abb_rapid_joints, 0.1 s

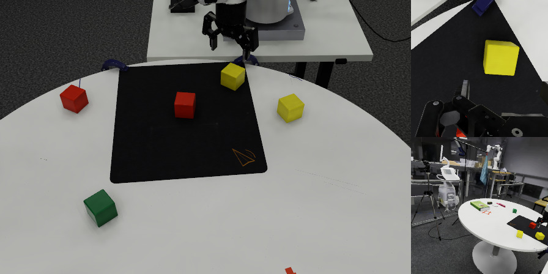R joints -14 -9 -11 -171 -1 163 8, 298 -133 105, -1 1 -100, 55 83 0, 90. Camera 1248 -213 810, -68 1 -73, 2 100 0
MoveAbsJ [-14.4,-9.0,-11.2,-170.6,-1.5,163.4,7.5], vmax, fine, tool0;
g_MoveTo 89.8;

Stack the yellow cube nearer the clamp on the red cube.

MoveAbsJ [-15.8,-9.3,-9.4,-173.4,-3.2,166.4,13.1], vmax, fine, tool0;
g_MoveTo 90.2;
